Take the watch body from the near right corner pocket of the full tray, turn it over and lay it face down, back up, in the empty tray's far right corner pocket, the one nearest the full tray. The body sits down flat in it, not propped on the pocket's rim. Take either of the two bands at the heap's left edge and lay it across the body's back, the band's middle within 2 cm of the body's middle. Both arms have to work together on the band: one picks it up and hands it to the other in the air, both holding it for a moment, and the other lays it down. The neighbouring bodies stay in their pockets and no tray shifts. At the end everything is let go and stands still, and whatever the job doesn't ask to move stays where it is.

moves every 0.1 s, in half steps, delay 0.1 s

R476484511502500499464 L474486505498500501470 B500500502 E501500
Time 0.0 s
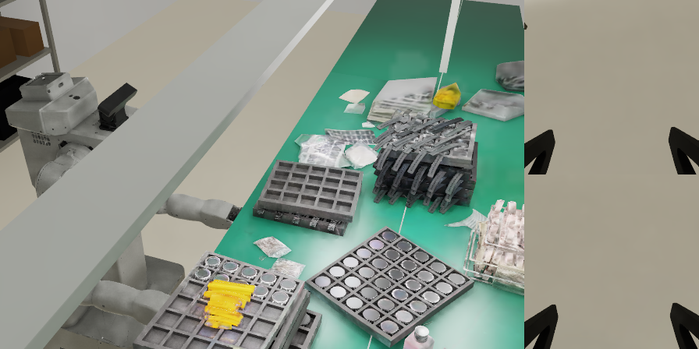C535 R466920574570562466465488407090e326889635 L517918714578560483467517407089e370889757 E500529

R453468523502500499464 L449470512496500501470
R439458531501500497477 L428464513496500501483
R452480526 L445488512
R454480525503500501500 L446488509498502505500
R446470528504500501500 L441476513495502504500
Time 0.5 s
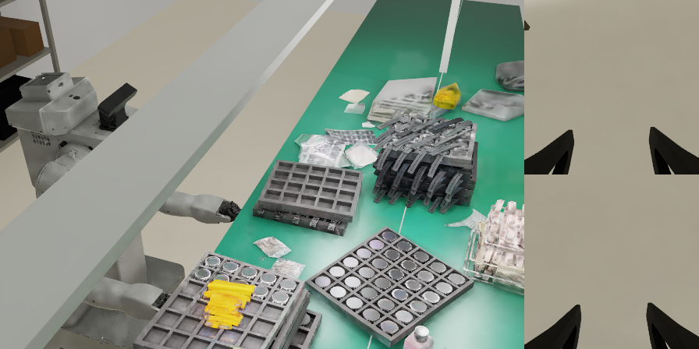C535 R456914578571562466465489407052e318889638 L507912716578560482467516407059e361889760 E500529

R441452530 L433458516
R455474523 L447482513497500503500
R454480525504500499500 L446486509496500506500
R446472528 L440476511495500504500
R441454530503500497500 L433460514
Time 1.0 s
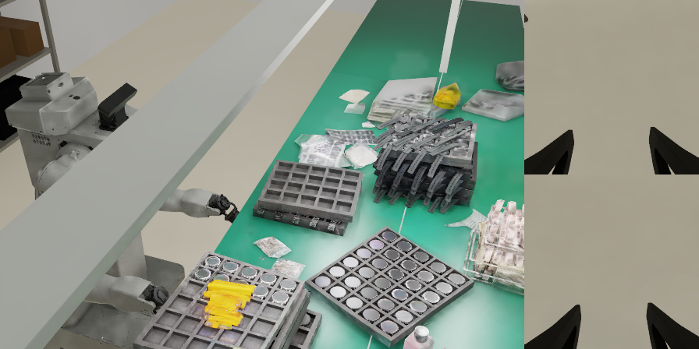C535 R444904583572562467465491407052e306887642 L494903719578560480467513407059e349887763 E500529

R456476525 L446482509
R447462530 L436470511495500504500
R428440535504502499500 L420446514493500505500
R429404539505500496500 L420410508491502503500
R438404535508500499500e421468440 L428408501492502507500
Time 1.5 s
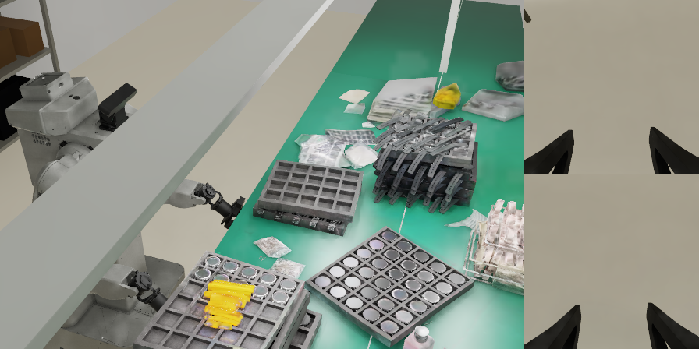C535 R431893589572562469466493406052e295884644 L479892721577560478467509406059e339884767 E500529

R467390525506500498500 L457392492493500505500
R478366515501498497500e436436238 L471378491e633442737
R480338514e463424211 L476358485499504504500e673432735
R482358521e474422241 L474376482500504506500e663432707
R485340529505496502500e500412230 L472348476498506507500e692426694
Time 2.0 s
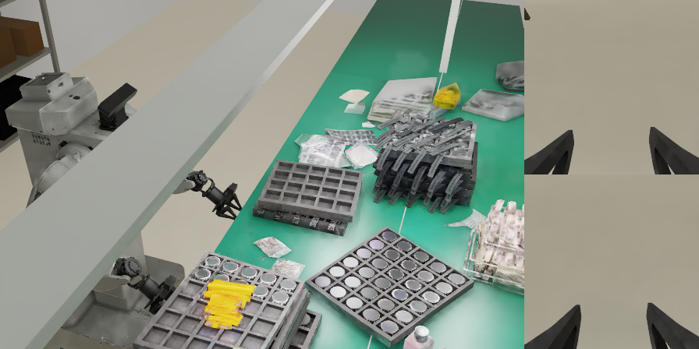C535 R427879591574561470464498407052e286879628 L474877721577560476469503405059e343879784 E500529

R486318526504496505500e528406226 L471328474498506507500e715420675
R485344524502496506500e529404251 L472356481503506508500e684428644
R486326526502494506500e543396284 L471338479503508508500e653426600
R484358525502496506500e523374313 L471372485505506509500e609426565
R487348522499496504500e542416387 L477360489502510499500e587426547
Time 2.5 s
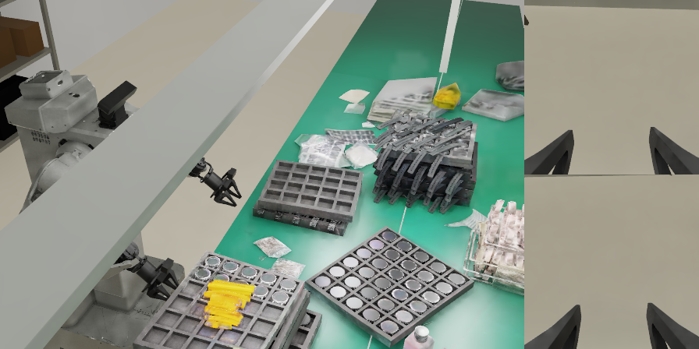C535 R427859592574561472464501407052e287868603 L472857718575561474469499405059e362870802 E500529

R488390515498496505500e520410414 L490406491502506499500e539436520
R495380510e525430463 L498412501501504496500
R497422503 L497444499502498506500
R499412504 L498420501498502501500
R498436507e499432496 L497438499500500500500
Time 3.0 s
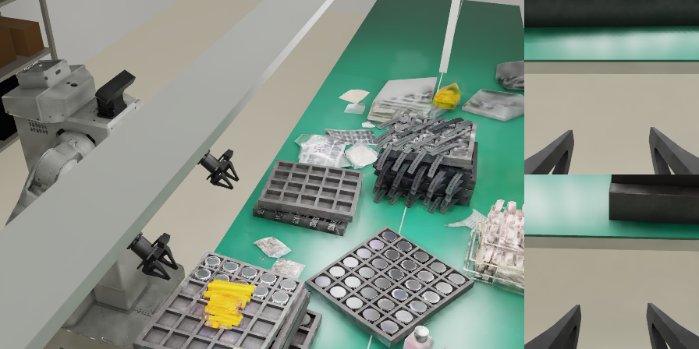C535 R425837594574562473467499406052e291852588 L470837717575560472465499406059e372857807 E500529

R499462503 L497462499503498503500
R499434503 L497436499501502502500
R494446502e495434504 L497442497501500504500
R506410500502502499500 L504418499499502498500
R505434502 L503440497501502502500
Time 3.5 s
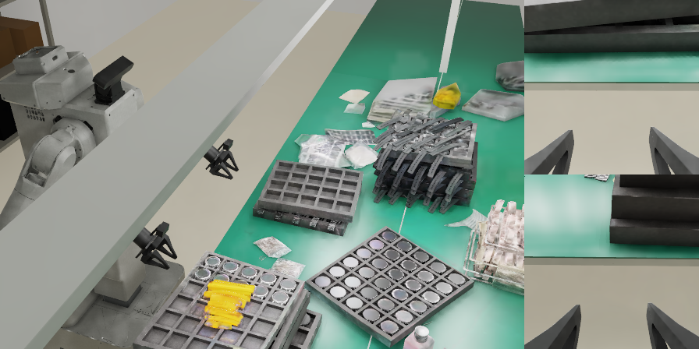C535 R426825594573563474467499406052e291840588 L470825717574561472465499406059e372845807 E500529

R503458501 L501460497502498506500
R507434502e507442508 L506436500500500500500
R501448504e498426490 L502444495502498506500
R515414495501500497500 L514422493498504501500
R511434496501502502500 L513436495501502502500
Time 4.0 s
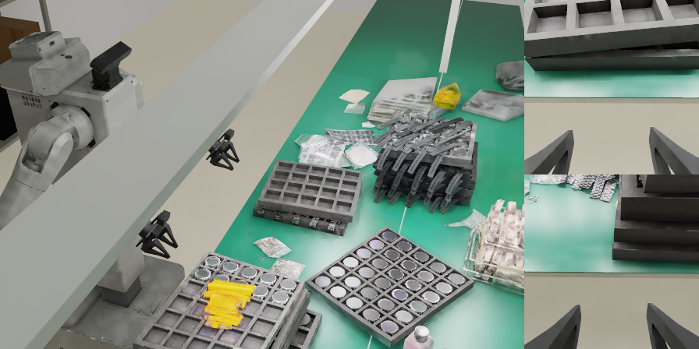C535 R427814594573563474467500406052e293828588 L471814716574561471465499406059e373832806 E500529

R508458499 L509458497506498504500
R514438497502500499500 L516438496501502502500
R508448499502502506500e513440500 L508450493499502504500
R508456497 L508458497504496505500
R519436493501500502500 L520438497501500502500e520434497
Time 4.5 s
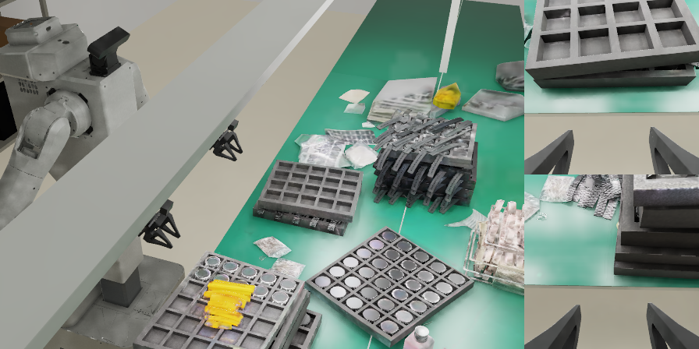C535 R431802592572564474467499406052e297815587 L476801715574562473465500406059e377818806 E500529

R516448498503500503500e516440496 L512452491499502504500
R511456494 L509460495506496504500
R518436491500500500500 L520438497501502502500e523432498
R511452502505500507500e517442500 L512452491498502507500
R510456498 L509460497504496505500
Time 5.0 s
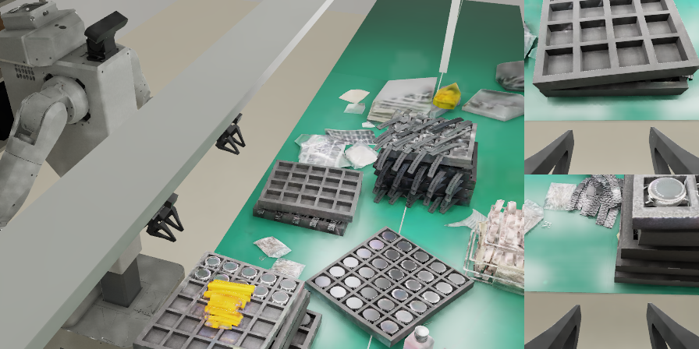C535 R434795592570567477468501405052e299804586 L478794713570565471464498407059e379808804 E500529

R520436491500502500500 L522438496503500501500
R515450499501502504500e518442502 L510452488500502506500
R509458497 L511458496504496505500
R519436493501500502500 L520438497501502502500
R513450502504500505500e518440498 L511452490500502506500
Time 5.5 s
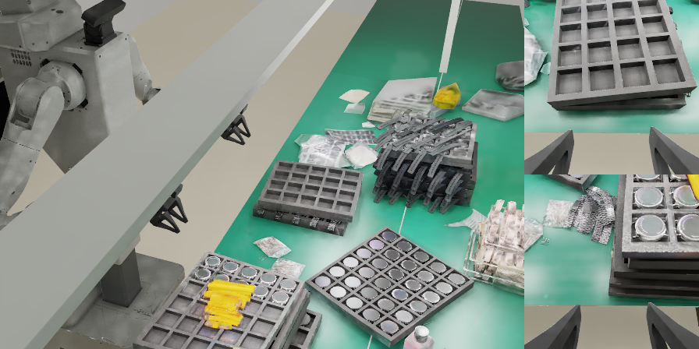C535 R438786589569568476467500406052e303792584 L482785712570566473465499406059e383796803 E500529

R512456498 L509460497506496504500
R502478499 L503478501506496504500
R495496510e494468494 L492494495503498508500
R493492505e499490492 L494492500e497494503
R496488499e509512495 L496492499e503508508
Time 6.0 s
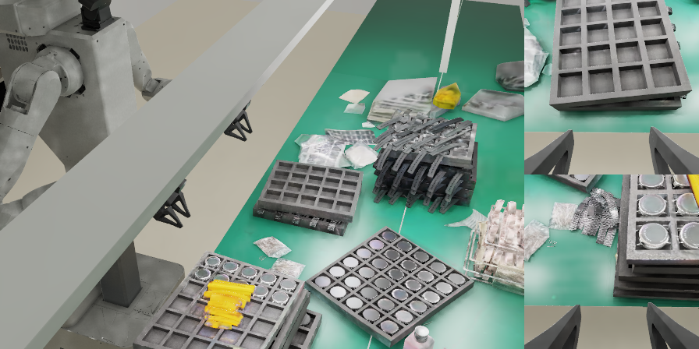C535 R439781589568570476466500406052e303780584 L484780712568569476466501406059e384786801 E500529

Re513526500 L496498499e505514509
R501504508e513528500 L496502499e505516509
R499502504e512528498 Le505518509
Re512528498 Le507518508
Re514528497 Le509518507
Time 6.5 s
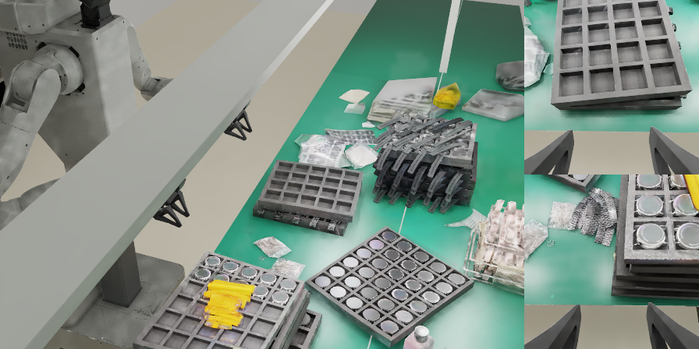C535 R439780589567570476466500406052e302778583 L484779712568569476466501406059e383784801 E500529

Re514528497 Le510518509
Re514528497 Le509518507
B505503500
B509505500
B513507500
B516509500
L502496499 B518510500
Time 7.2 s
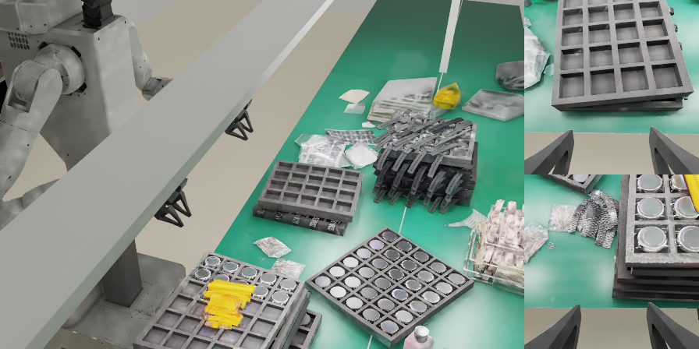C535 R441780589567570475466500406052e304778583 L486780712568569476466501406059e385784801 E500529

B518510500
B518510500
B518510500
B518510500
B518510500
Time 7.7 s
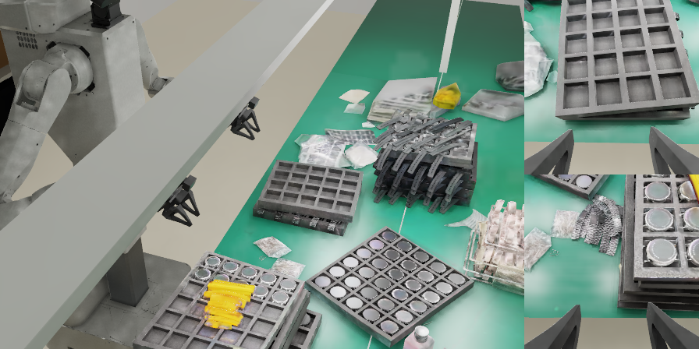C535 R447780590567570475466500406052e310778584 L492780713568569476466501406059e391784802 E500529

B518510500
B517509500
B517509500
B517509500
B517510500
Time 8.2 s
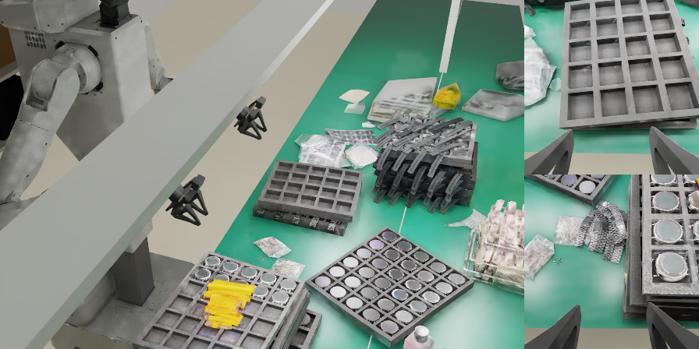C535 R453780591568570475466500406052e317778585 L498780714568569476466501406059e397784803 E500529

B518510500
B518510500
B518510500
B518510500
B518510500
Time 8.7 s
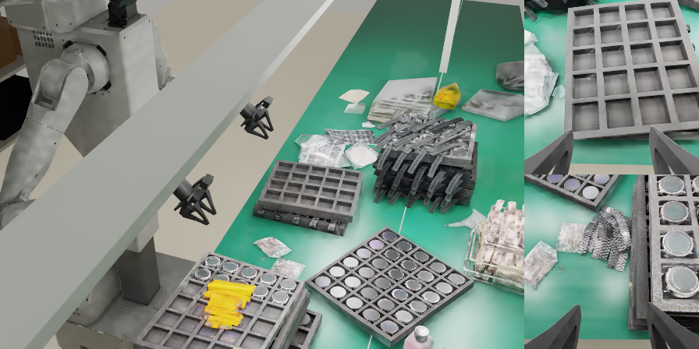C535 R460780592568570475466500406052e323778586 L504780714568569476466501406059e403784804 E500529

B518510500
B518510500
B518509500
B517509500
B517509500
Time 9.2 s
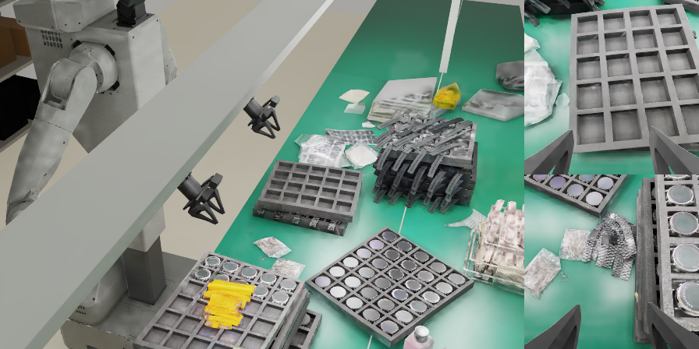C535 R466780592568570475466500406052e329778587 L510780715568569476466501406059e410784805 E500529

B517510500
B517510500
B518510500
B518510500
B518510500
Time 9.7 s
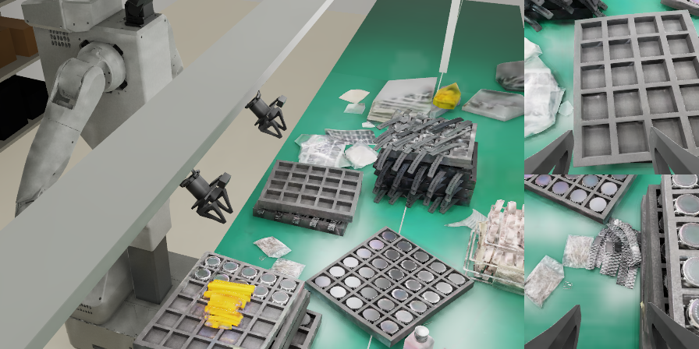C535 R472780593568570475466500406052e335778587 L517780716568569476466501406059e416784805 E500529

B518510500
B518510500
B518510500
B518509500
B517509500
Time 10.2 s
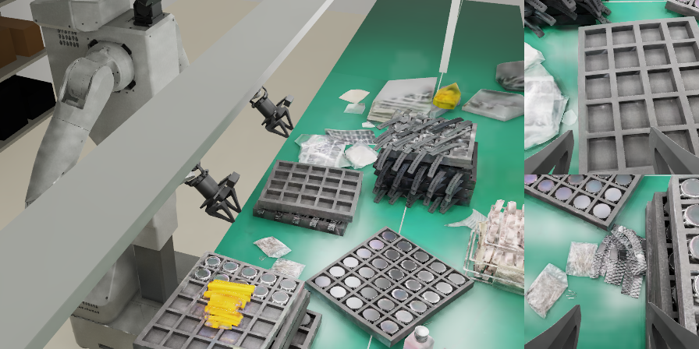C535 R478780594568570475466500406052e341778588 L523780717568569476466501406059e422784806 E500529

B517509500
B517510500
B518510500
B518510500
B518510500
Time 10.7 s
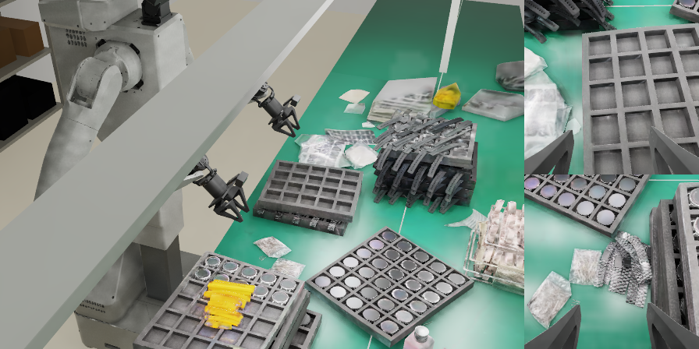C535 R484780595568570475466500406052e347778589 L529780718568569476466501406059e428784807 E500529

B518510500
B518510500
B518510500
B517510500
B517509500
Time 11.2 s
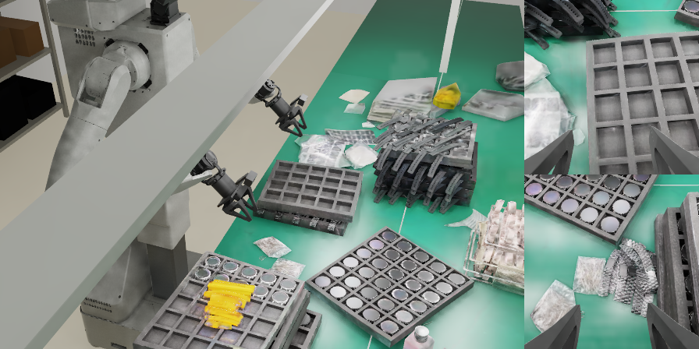C535 R491780596568570475466500406052e354778590 L535780719568569476466501406059e434784808 E500529

B517509500
B518509500
B518510500
B518510500
B518510500
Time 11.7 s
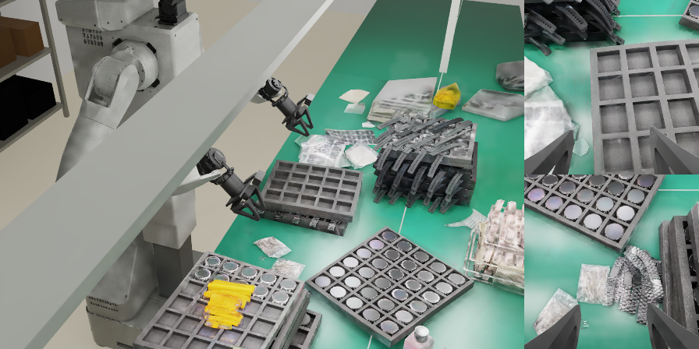C535 R497780596568570475466500406052e360778591 L541780719568569476466501406059e441784809 E500529

B518510500
B518510500
B517510500
B517510500
B517510500
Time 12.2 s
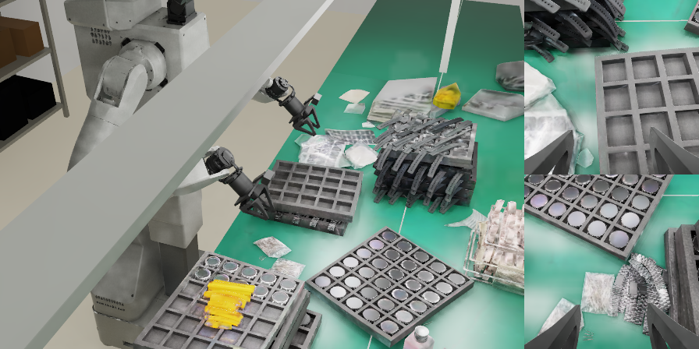C535 R503780597568570475466500406052e366778591 L548780720568569476466501406059e447784810 E500529

B518509500
B518509500
B518509500
B518510500
B518510500
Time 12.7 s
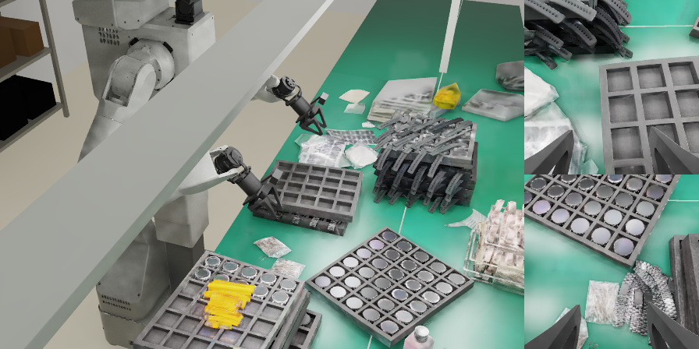C535 R509780598568570475466500406052e372778592 L554780721568569476466501406059e453784810 E500529

B517510500
B517510500
B517510500
B518510500
B518510500
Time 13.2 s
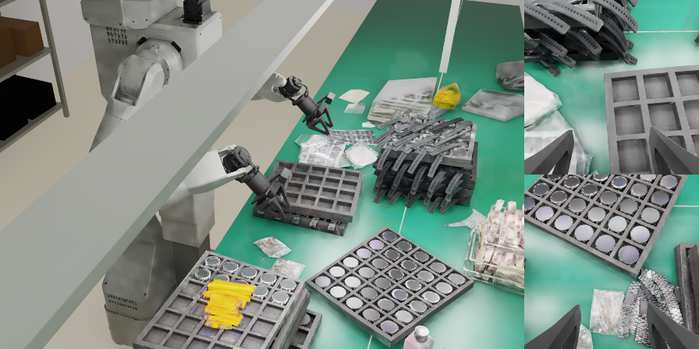C535 R515780599568570475466500406052e378778593 L560780722568569476466501406059e459784811 E500529

B518510500
B518510500
B518509500
B518509500
B518509500
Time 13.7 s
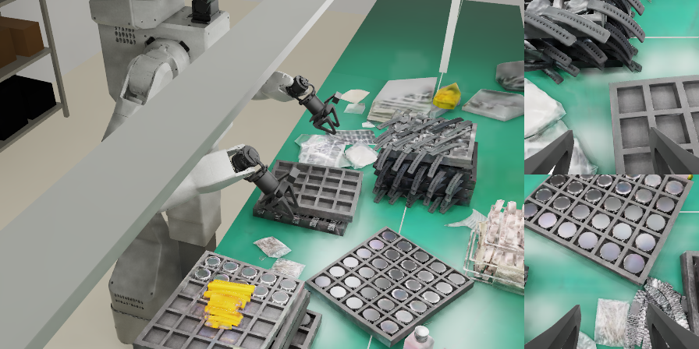C535 R522780600568570475466500406052e385778594 L566780723568569476466501406059e465784812 E500529

B517510500
B517510500
B513508500
B509505500
B505503500
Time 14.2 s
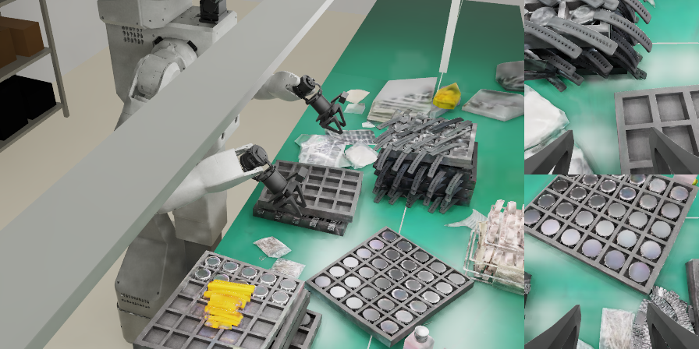C535 R527780600568570475466500406052e390778595 L572780723568569476466501406059e471784813 E500529

hold
hold
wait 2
R513520483502496512500
R526542465504490522500
R530540459504490522500e542448423
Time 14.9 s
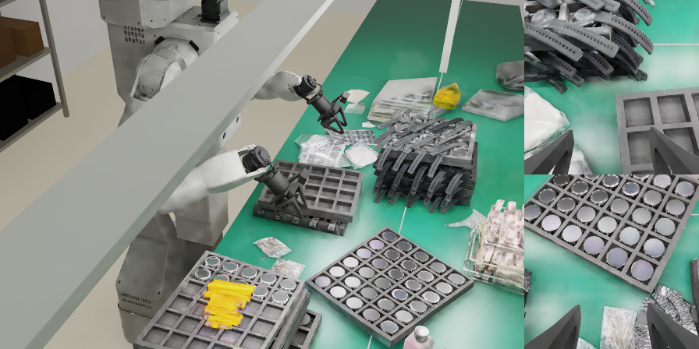C535 R529784600564573479468500405052e393777593 L573780723568569476466501406059e472784813 E500529

R530530449501490521500e542422400
R531532444500490523500
R531530444499492522500
R533530443501492521500e555418423
R533534450504488524500e562406420
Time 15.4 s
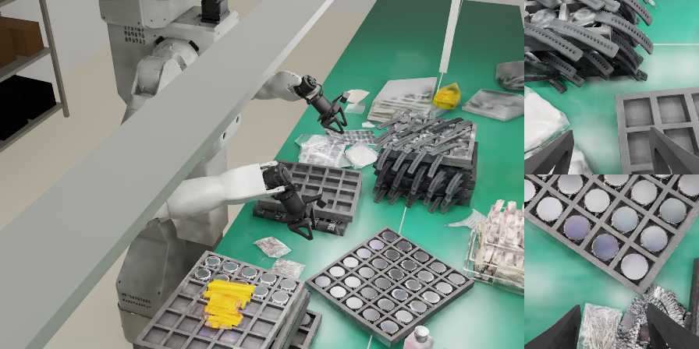C535 R535796591550585486476498403052e403764576 L573780723568569476466501406059e472784813 E500529

R531528446502490523500e564400424
R537536433501488527500e578390423
R542548427503486533500e600368417
R540552428505486532500e604366424
R535566426505486537500e612360427
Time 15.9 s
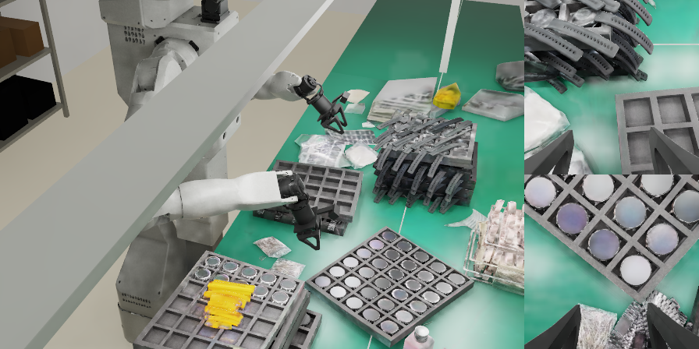C535 R539803588541591492484498401052e412752566 L573780723568569476466501406059e472784813 E500529

R531574421505486538500e618356432
R526578418504486539500e624352436
R521578418504488541500e624352442
R517568417502490535500e612358446
R513566414501494532500e604366452
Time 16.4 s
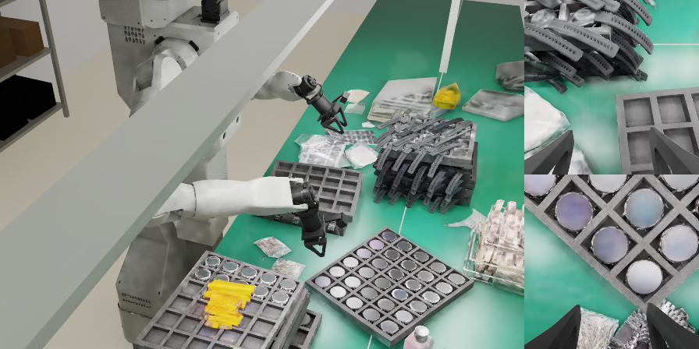C535 R542810589532595497491500400052e421744561 L573780723568569476466501406059e472784813 E500529

R509562414500496528500e593374458
R507556414498498524500e584382461
R506550417497500520500e575392466
R505544420498500518500e566402472
R505538426497502514500e558414477
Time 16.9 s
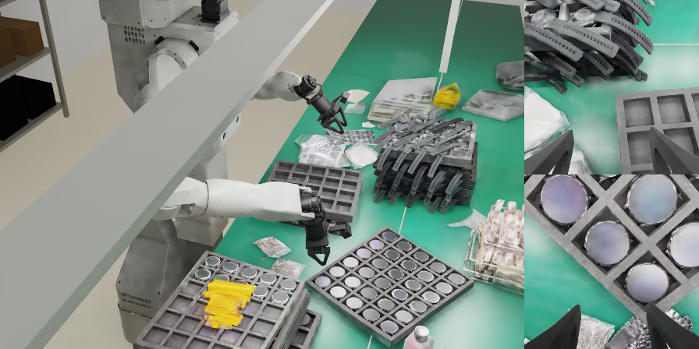C535 R543817587524597500494501400052e429737558 L573780723568569476466501406059e472784813 E500529

R505532432497502510500e549428482
R509520442496502508500e539442486
R509508454e528456490
R513494465e519470493
R519482487
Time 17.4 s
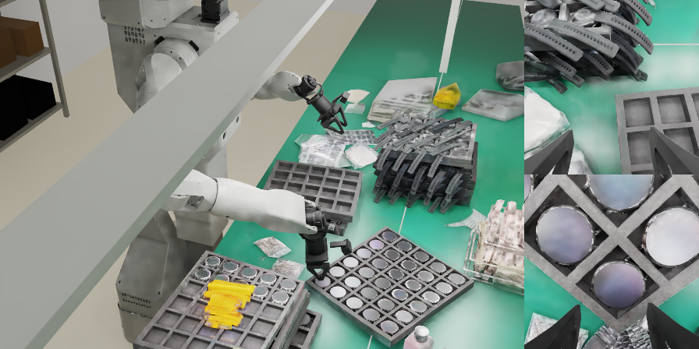C535 R541824578517598498494499400052e435728556 L573780723568569476466501406059e472784813 E500529

R516482498
R504494505
R501496504
hold
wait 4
R501504504
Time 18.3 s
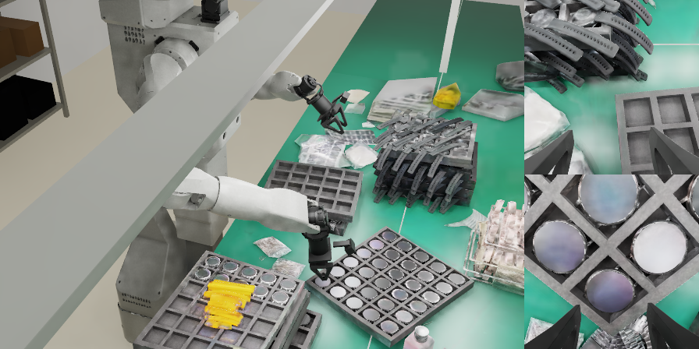C535 R543822577519598498493499400052e436727555 L573780723568569476466501406059e472784813 E500529

R502508506
R503508508
R503510503
R499514498
R499514496
R497508499
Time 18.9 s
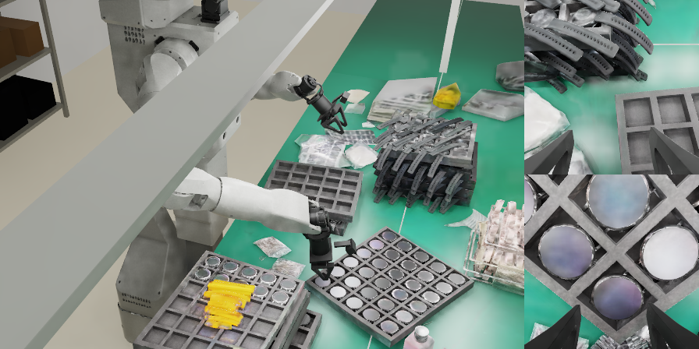C535 R544825579519598498493500400052e437728556 L573780723568569476466501406059e472784813 E500529

hold
hold
hold
hold
hold
R498504494
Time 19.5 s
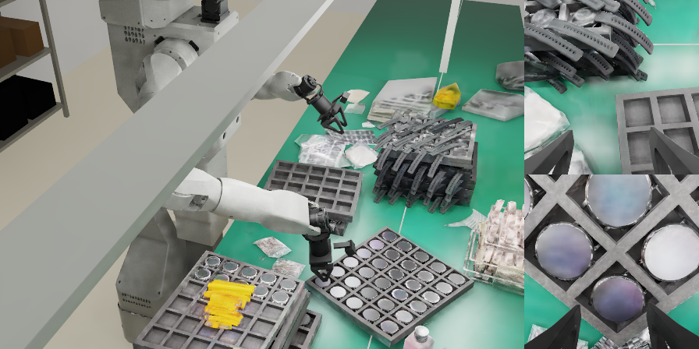C535 R544825579519598498493499400052e437728556 L573780723568569476466501406059e472784813 E500529

R497508492
R497508492
R497510497
R500512500
R501510502
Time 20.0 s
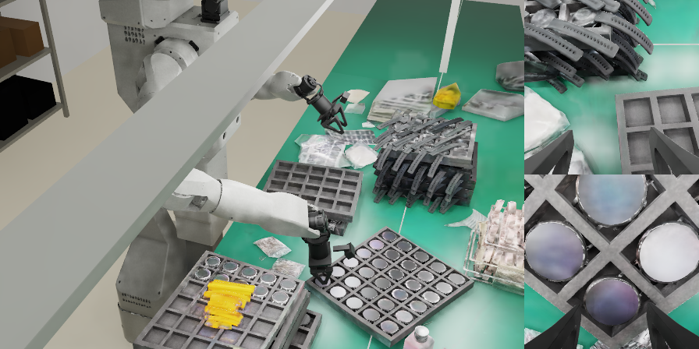C535 R544827577519598498493499400052e437729556 L573780723568569476466501406059e472784813 E500529

R499504503
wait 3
R500504500
R501510502
R501512502
R499514503
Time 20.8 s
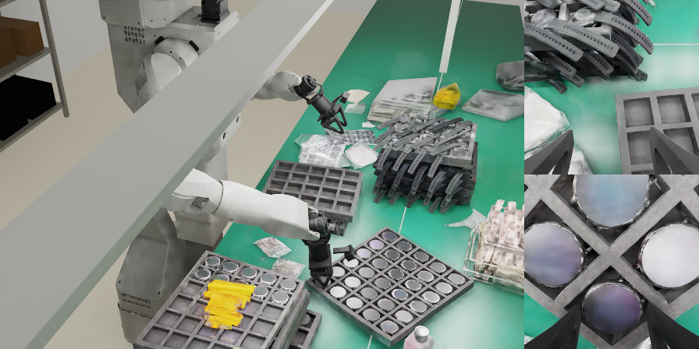C535 R544830578519598498493499400052e438730557 L573780723568569476466501406059e472784813 E500529

R499512503
R500510500
R500506500
hold
hold
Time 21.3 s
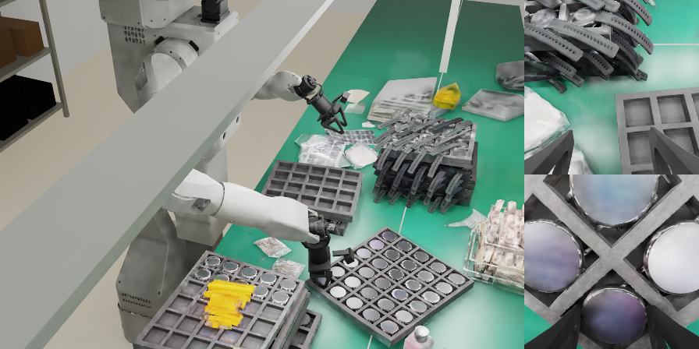C535 R544832578519598498493499400052e439731557 L573780723568569476466501406059e472784813 E500529

hold
R500498500500498500486
R500498500500498500486
R500498500500500500490
R500498500500500500491
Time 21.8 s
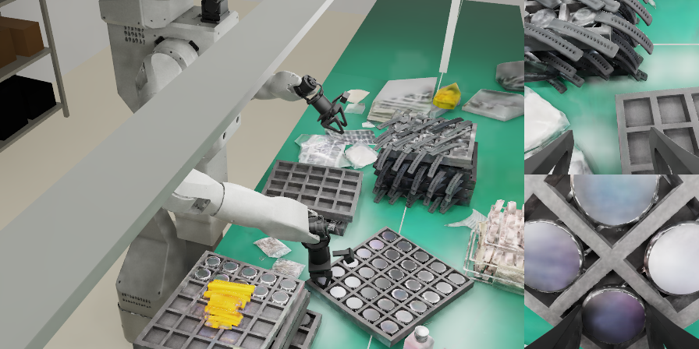C535 R544832578519598498494499400048e439731557 L573780723568569476466501406059e472784813 E500529

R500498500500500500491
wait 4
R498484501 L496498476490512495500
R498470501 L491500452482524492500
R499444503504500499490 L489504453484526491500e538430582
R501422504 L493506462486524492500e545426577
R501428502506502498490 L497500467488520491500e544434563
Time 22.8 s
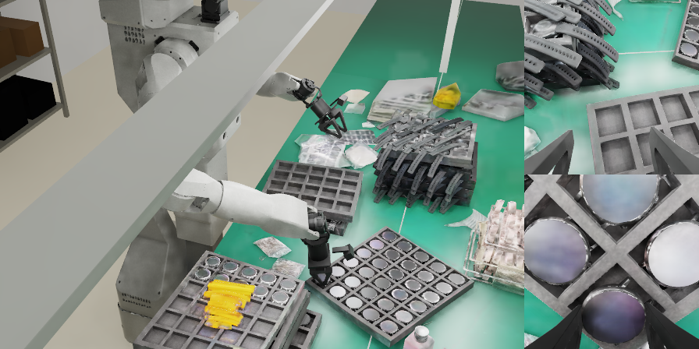C535 R543827579519598499494500400048e437729556 L570780714566563458453491412059e475779820 E500529

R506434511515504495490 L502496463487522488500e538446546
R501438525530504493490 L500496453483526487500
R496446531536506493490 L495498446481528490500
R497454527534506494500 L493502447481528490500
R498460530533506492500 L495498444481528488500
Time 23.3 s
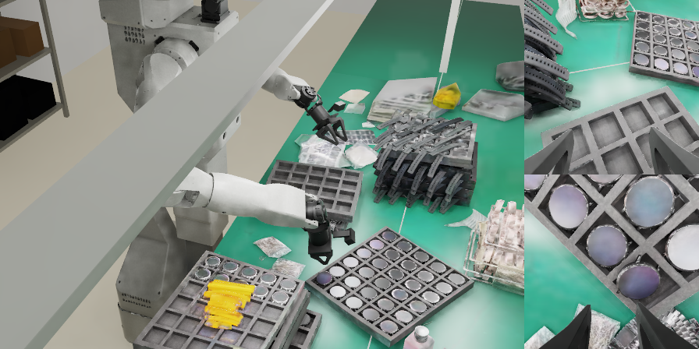C535 R544813585524595519491521403036e432724554 L568781701558549435433483428059e482769829 E500529

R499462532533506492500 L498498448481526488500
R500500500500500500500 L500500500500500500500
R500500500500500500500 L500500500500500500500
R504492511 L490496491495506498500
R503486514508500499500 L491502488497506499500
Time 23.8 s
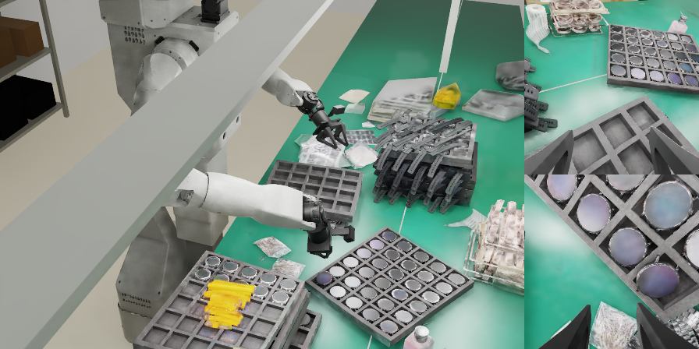C535 R545809589528591531490535407036e430723553 L566781694551540424424480438059e484769829 E500529

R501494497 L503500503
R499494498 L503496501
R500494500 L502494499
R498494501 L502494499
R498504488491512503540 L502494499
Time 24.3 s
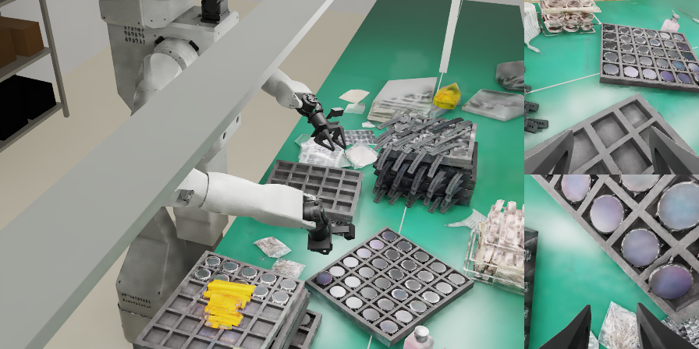C535 R545808590528590533490537408036e430723553 L565782693550540423423479440059e484769829 E500529

R497512475481524507540 L503496501
R498516477478526510527
R497516480480526509507
R500516483480526509500
R498516484478526510500
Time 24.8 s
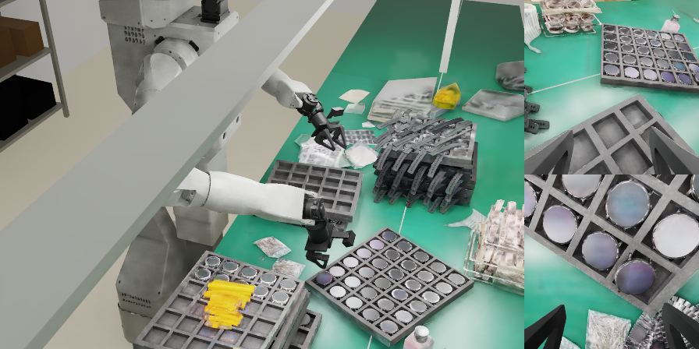C535 R545812582525596509466517408076e432724554 L566782693550540423423480439059e484769829 E500529

R499520481478526510500
R501520485482524509500
R502514493489516504500
R501516497494508502500
R498518501
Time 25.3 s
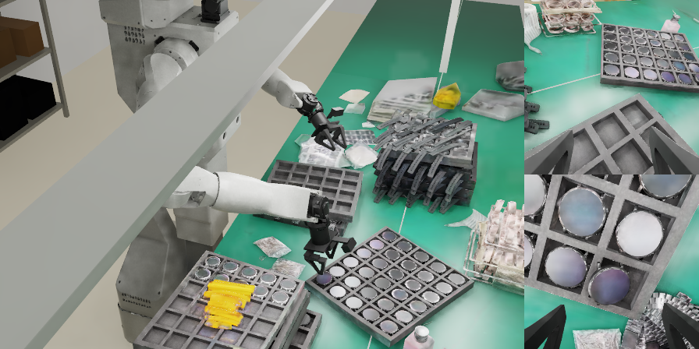C535 R545816579520598492451503413076e436726555 L566782693550540423423480439059e484769829 E500529

R497520497
R497518497498502501500
R499516498
R501516502498502501500
R500516500
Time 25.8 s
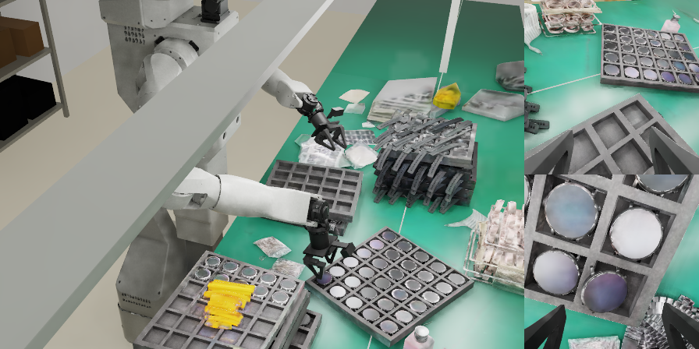C535 R544820578518598490448501414076e437728556 L566782693550540423423480439059e484769829 E500529

R500508500
hold
hold
hold
R497506499
R497512499
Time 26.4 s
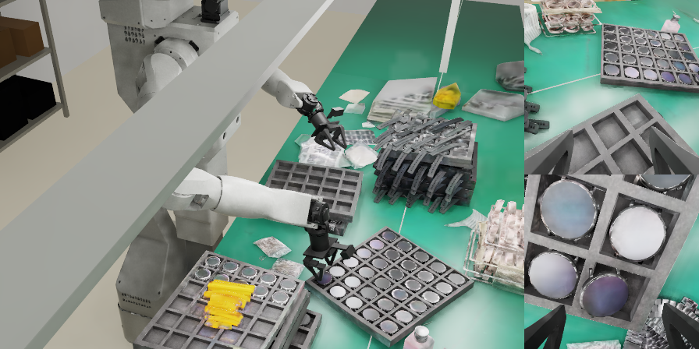C535 R544822578518598490448500415076e438729556 L566782693550540423423480439059e484769829 E500529

R496512499
R498512501
R501512502
R501510502
R499506503
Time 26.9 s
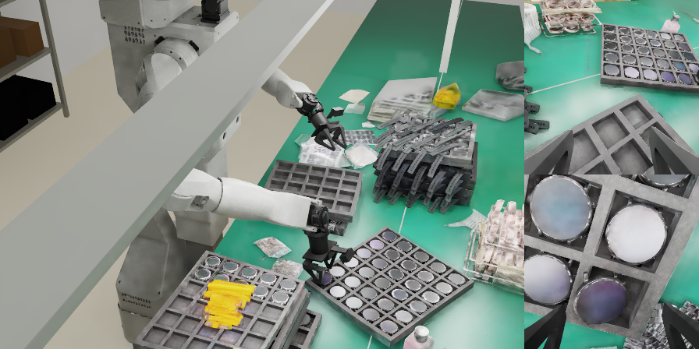C535 R544825577518598489448500415076e438730557 L566782693550540423423480439059e484769829 E500529

Re497508503
hold
R496502501
R496502499
R502496499
